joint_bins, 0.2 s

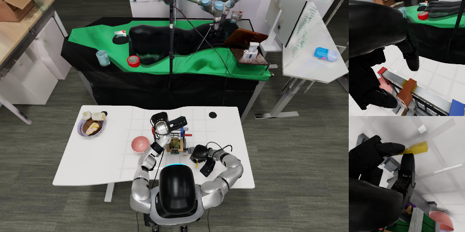R joints -52 -59 92 27 -30 -33 -29, 262 -152 44, -8 0 -100, 30 95 -3, 5, tips -8 82 124, 3 96 123, -44 50 62. L joints -68 6 -34 24 68 61 -55, 398 16 249, 0 -25 -97, -100 8 -2, 54, tips -17 -53 128, -18 -120 126, -52 -47 58. Camera -146 11 1138, 57 -3 -82, -7 -100 -1

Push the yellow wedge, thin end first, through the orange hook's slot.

128 127 128 126 127 129 128 0 128 128 128 128 128 128 128 128 128 128 128 128 128 128 128 128 154 128 128 128 128 128 128 128 128 128
